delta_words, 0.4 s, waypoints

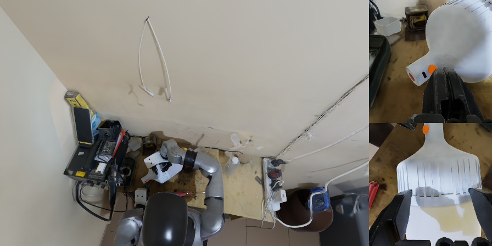R -110 901 281, -30 94 -14, -51 -3 86, 59. L -167 952 205, 14 33 93, 99 0 -15, 0. Camera 1038, 0 87 49, 100 -1 0

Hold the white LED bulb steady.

R right 1 down 9 away 2 tipaway 0 open 1 L left 3 down 4 away 3 tipaway 0
